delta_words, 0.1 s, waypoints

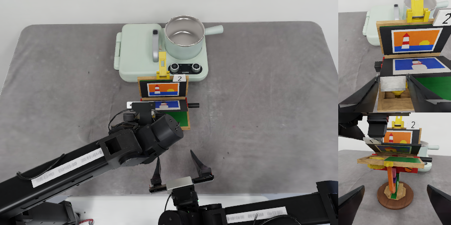R 21 678 172, -21 16 96, 98 1 21, 90. L -60 627 285, -2 62 79, 100 0 2, 36. Camera 873, 0 91 42, 100 0 0

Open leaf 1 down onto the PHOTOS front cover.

R near 1 cw 1 open 1 L right 2 down 11 near 6 tipaway 2 tipright 1 close 4
